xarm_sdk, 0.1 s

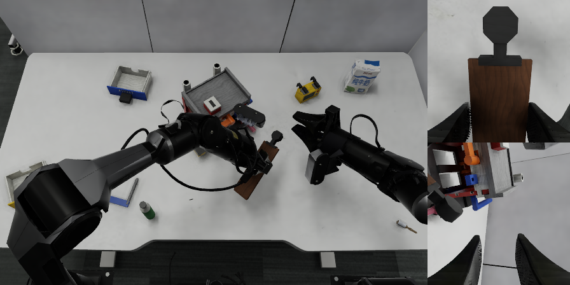R 330 -159 216, 67 66 -34, 38 10 92, 28. L 272 -80 140, 6 -59 -81, -66 -63 41, 45. Camera -14 16 840, 43 1 -90, 2 -100 0
right.set_servo_cartesian([329.7, -158.6, 215.6, 110.5, -10.6, 130.7])
right.set_gripper_position(241)
left.set_servo_cartesian([272.4, -80.4, 139.9, 153.0, -25.1, -34.2])
left.set_gripper_position(383)

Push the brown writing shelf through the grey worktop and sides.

right.set_servo_cartesian([312.8, -160.4, 203.7, 112.1, 0.2, 134.2])
right.set_gripper_position(246)
left.set_servo_cartesian([272.2, -80.6, 139.9, 153.0, -25.1, -34.2])
left.set_gripper_position(0)
